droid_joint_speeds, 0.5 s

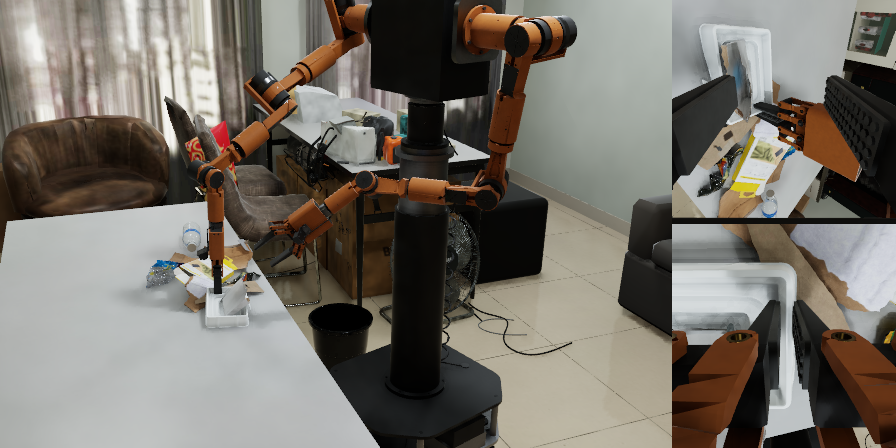R joints 160 -103 -140 11 42 65 35, 548 -223 54, -2 -11 -99, -46 -88 10, 8. L joints -86 -102 149 -82 40 44 -139, 484 -64 189, 67 -43 -61, 59 -19 79, 57. Torso joints 144. Base. Camera 1364 1448 910, -56 -76 -34, -81 59 0

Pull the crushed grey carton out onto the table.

[0.00, 0.00, 0.00, 0.00, 0.00, 0.01, 0.00, 1.00, 0.00, 0.00, -0.03, 0.10, 0.06, -0.10, -0.05, 0.22, 0.035, 0.000, 0.000, 0.000]
